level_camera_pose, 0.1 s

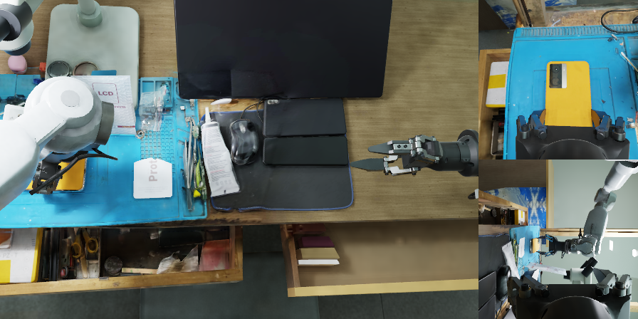R 300 659 228, -100 7 -4, -7 -100 -3, 88. L -243 823 234, -38 93 0, -1 0 100, 73. Camera 846, 14 94 31, 99 -14 0
R575665307400507496493400497088 L439706308462593500499500600073

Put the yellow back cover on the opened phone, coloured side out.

R575665307400507496493400497089 L439707309462593500499500600061
